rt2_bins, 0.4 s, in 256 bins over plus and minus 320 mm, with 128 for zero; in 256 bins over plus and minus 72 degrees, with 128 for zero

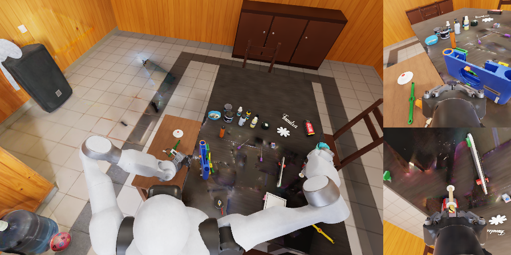R 413 -794 148, 32 -39 -86, 77 64 0, 16. L 514 -81 96, 66 -45 -60, -66 -74 -16, 0. Camera -119 -62 1162, 63 -1 -77, 1 -100 2

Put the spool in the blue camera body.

0 122 135 145 128 128 128 255 128 128 128 128 128 128 255
